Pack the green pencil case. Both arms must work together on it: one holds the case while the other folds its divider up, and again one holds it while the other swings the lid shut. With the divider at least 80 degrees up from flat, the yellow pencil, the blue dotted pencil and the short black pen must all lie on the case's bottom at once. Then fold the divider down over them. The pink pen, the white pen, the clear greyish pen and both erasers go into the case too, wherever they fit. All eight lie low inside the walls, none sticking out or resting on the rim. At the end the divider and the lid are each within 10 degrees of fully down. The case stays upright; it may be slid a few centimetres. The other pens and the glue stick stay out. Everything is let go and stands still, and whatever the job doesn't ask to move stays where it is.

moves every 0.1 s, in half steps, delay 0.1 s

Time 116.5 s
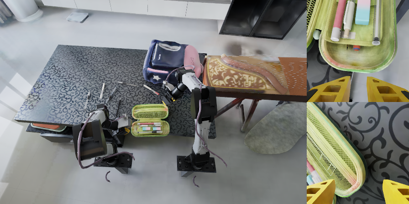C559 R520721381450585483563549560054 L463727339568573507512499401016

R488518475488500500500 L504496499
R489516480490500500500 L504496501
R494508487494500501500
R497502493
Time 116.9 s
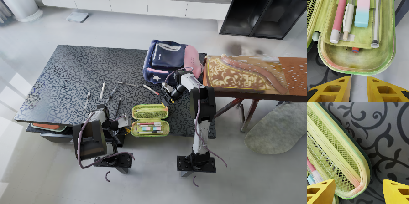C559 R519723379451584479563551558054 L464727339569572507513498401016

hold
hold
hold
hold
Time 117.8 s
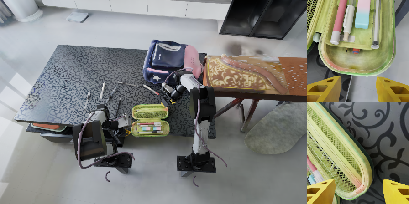C559 R519723378450584478563552557054 L464727339569572508513498401046

L500500500500500500539
L498500500500500500527
L500500500500500500508
hold
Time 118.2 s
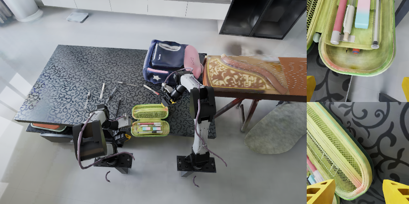C559 R519723378450584478563552557054 L464727339569572508513498401094

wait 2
R493508495498500502500 L506504501501500496500
R488516490495502503500 L512506502501500494500
R487516492 L512506500499500494500
R487514494497502506500 L516506499496500491500
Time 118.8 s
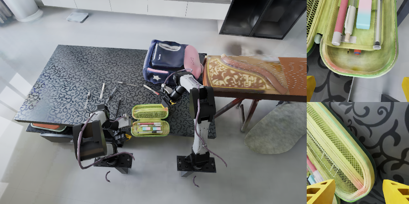C559 R518725377450583477563553557054 L465727340569571509513500401094

R489514496497502506500 L516506501496500491500
R489516494495502505500 L516506499496498491500
R491512496 L513506498495498493500
R491514496497502506500 L513506496495498493500
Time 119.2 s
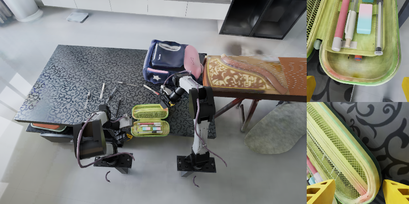C559 R516726376448582476562555556054 L467728340572569509513500401094

R491516496497500506500 L516506499496500491500
R489518492495500505500 L519506497496500491500
R491514494495500503500 L515506497495500493500
R491512494 L509504496493498495500
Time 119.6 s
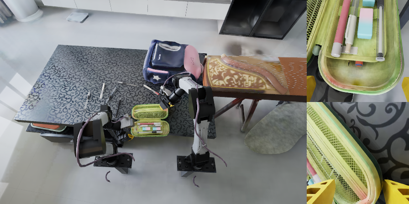C559 R515728375447581476561557555054 L469728340574567510512501401094

R492510497 L507504497495498495500
R493512495 L505504497494498497500
R494510497 L505504497
R494508497 L503504496
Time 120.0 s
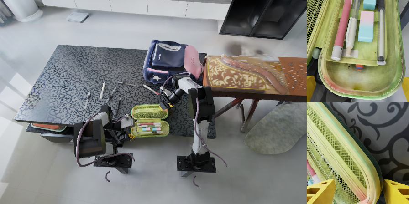C559 R515728375446581476561557555054 L469729340574566510513500401094

R494508499
R494508499
R496506499
hold
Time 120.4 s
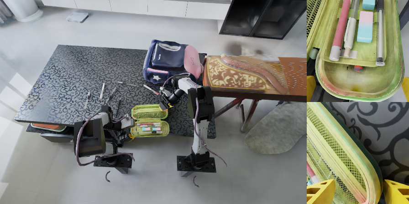C559 R515729374446580475561558555054 L470729340575566509514498401094

hold
L500500502500500500495
L500500500500502500495
L500498502502502500495
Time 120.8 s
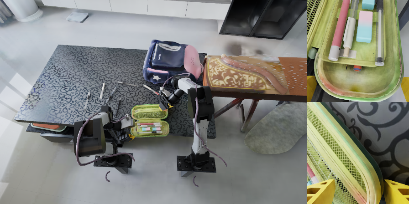C559 R514729374446580475561558554054 L470729340575566508514497401091

L499498504502500500495
L499498504502500500495
L500498502502500500495
R498498500 L500498502502500500508
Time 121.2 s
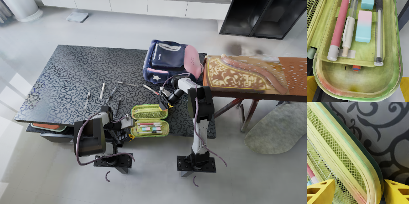C559 R514729374446580475561558554054 L470729340575566508514497401090

R496498497
R494496497
R494496497502500498500
R494496497
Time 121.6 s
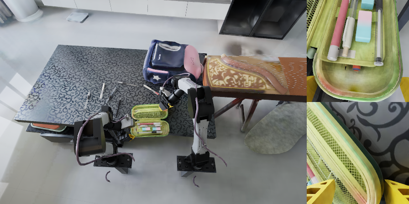C559 R514729374446580475561558554054 L470729340575566508514497401090

R495494495
R496492497
R496492497
R496492497
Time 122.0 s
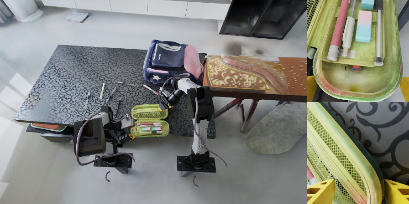C559 R514730374446580475561558554054 L470729340575566508514497401090

R496492497
R498490500
R498490500
R498490502
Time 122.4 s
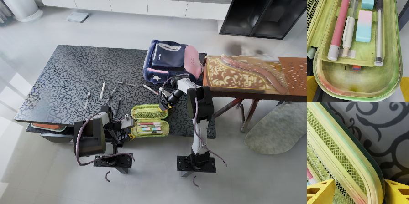C559 R514730374447581475561557554054 L470729340575566509514498401089

R498492502
R498494502
R498496500
hold
